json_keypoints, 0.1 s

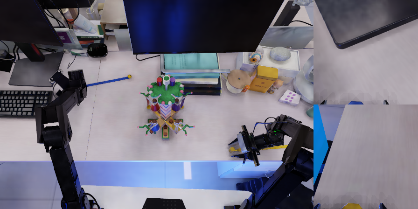R 244 -285 19, -15 81 -57, 98 18 -1, 45. L 526 497 21, 39 72 -58, 87 -49 -1, 45. Camera 13 3 945, 43 4 -90, 4 -100 -3
{"right": {"points": [263.0, -381.8, 87.8, 212.5, -291.2, 19.3, 276.5, -279.2, 19.0]}, "left": {"points": [478.6, 411.1, 89.9, 554.3, 481.2, 20.5, 497.5, 512.8, 20.9]}}

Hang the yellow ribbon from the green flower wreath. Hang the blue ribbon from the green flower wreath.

{"right": {"points": [264.6, -381.2, 88.6, 214.9, -290.0, 19.9, 280.3, -278.3, 20.2]}, "left": {"points": [478.7, 410.5, 89.3, 555.8, 479.2, 19.9, 498.4, 511.7, 19.7]}}
